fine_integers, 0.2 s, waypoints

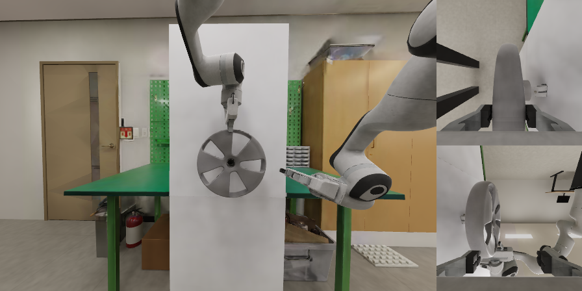R 596 -210 143, 0 94 34, -100 0 0, 77. L 674 2 309, 1 3 -100, 100 0 1, 43. Camera 119 45 254, 100 1 -2, 1 -100 1
59639,-20975,14344,-9493,9535,13508,7673,67421,226,30950,-22152,-22052,-441,4271

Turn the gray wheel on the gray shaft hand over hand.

59639,-20975,14344,-9493,9528,13520,7776,68884,-850,30948,-22302,-22239,-644,3864
